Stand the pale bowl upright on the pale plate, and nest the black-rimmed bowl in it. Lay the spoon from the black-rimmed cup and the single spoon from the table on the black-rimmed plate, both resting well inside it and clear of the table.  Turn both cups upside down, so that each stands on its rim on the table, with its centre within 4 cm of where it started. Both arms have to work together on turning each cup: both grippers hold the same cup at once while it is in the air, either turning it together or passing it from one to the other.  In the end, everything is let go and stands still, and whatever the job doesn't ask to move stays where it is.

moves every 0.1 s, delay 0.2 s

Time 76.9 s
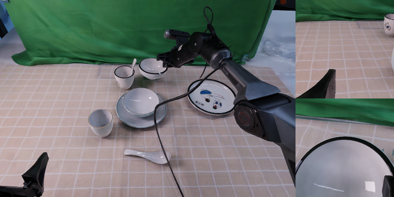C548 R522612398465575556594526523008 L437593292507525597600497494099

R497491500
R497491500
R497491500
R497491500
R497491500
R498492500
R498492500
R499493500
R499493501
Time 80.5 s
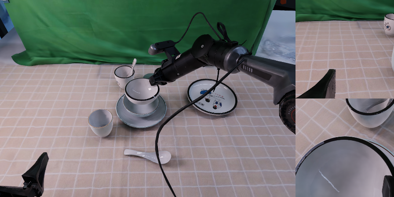C548 R508607365445577534572522566008 L437593292507525597600497494099

R498515498
R498515498
R498516497
R498517497
R498517497
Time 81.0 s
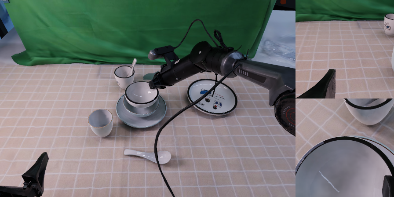C548 R507612365445576535572522566008 L437593292507525597600497494099

R498515497
R498512497
R499509497
R499508497
R499508497
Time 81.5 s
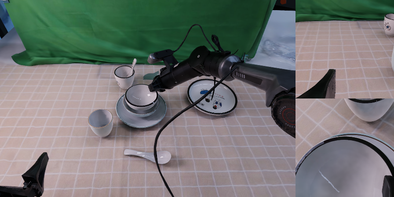C548 R507614365445576534572522566008 L437593292507525597600497494099

R499508497
R499508497
R499507497
R500504498
R500502499
hold
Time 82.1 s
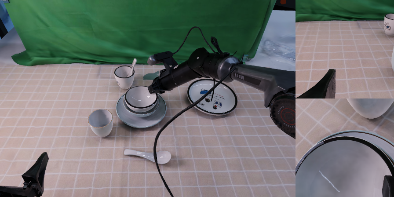C548 R507616364445577533572523566008 L437593292507525597600497494099

hold
R500500500500500500514
R500500499500500500514
R500500499499500500511
hold
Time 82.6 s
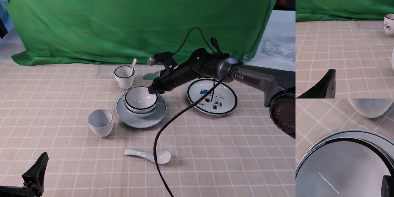C548 R507616364445576533572524565020 L437593292507525597600497494099

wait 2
R502496498
R504492496
R509482492500498498500
R512472488501497498500
R512471476501494495500
